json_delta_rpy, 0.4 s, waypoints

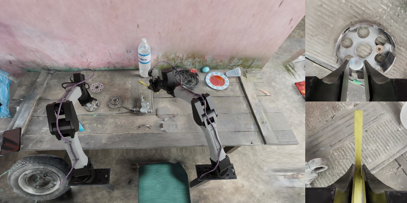R 546 5 73, 49 75 -44, 84 -55 0, 10. L 440 412 50, 36 21 -91, 53 -85 1, 22. Camera -160 27 977, 54 -3 -84, -4 -100 1

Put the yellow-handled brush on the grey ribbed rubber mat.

{"right": {"position": {"x": 55.0, "y": 39.7, "z": -9.0}, "rotation": {"roll": 4.2, "pitch": -2.4, "yaw": -8.8}, "grip": 0.00}, "left": {"position": {"x": 4.7, "y": 8.1, "z": 10.0}, "rotation": {"roll": 2.0, "pitch": -1.9, "yaw": 1.9}, "grip": 0.00}}
